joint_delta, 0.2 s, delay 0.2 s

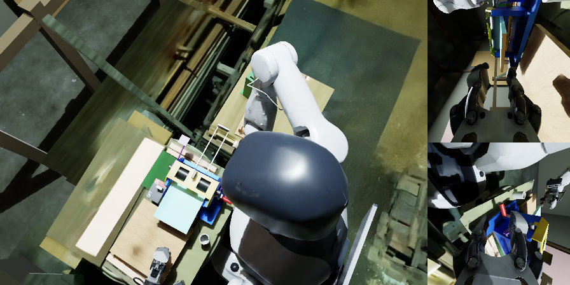R joints -150 60 89 -126 -107 30 -10, 141 -113 141, -24 76 -61, 25 65 71, 44. L joints 83 -37 -59 -66 117 40 84, 285 266 158, 17 -99 0, -1 0 -100, 34. Camera 150 125 1337, 15 -27 -95, -87 -50 0

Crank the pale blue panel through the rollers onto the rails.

R385566606568393474647501 L493507515498485510493502
